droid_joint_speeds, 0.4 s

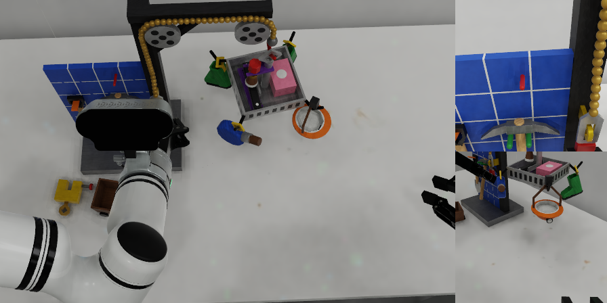R joints 18 55 11 88 45 33 -170, 307 -241 143, 56 59 -58, 73 -68 0, 21. L joints -56 -97 -6 -92 3 72 61, 444 132 130, 78 -3 -63, -4 -100 -1, 15. Camera 102 53 794, 39 -2 -92, -6 -100 0

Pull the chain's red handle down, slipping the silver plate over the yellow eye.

[0.00, 0.00, 0.00, 0.00, 0.00, 0.00, 0.00, 0.66, -0.03, 0.01, -0.03, 0.07, -0.04, -0.08, 0.02, 1.00]
